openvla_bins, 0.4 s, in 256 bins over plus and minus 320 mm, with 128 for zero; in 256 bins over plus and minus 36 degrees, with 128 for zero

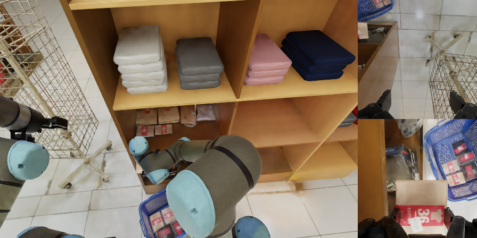R -171 251 1009, -4 48 88, 8 88 -47, 66. L -467 36 704, -5 24 97, -99 10 -7, 88. Camera 951, -3 -66 -75

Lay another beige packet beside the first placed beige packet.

120 109 147 122 129 128 75 128 128 128 128 128 128 255
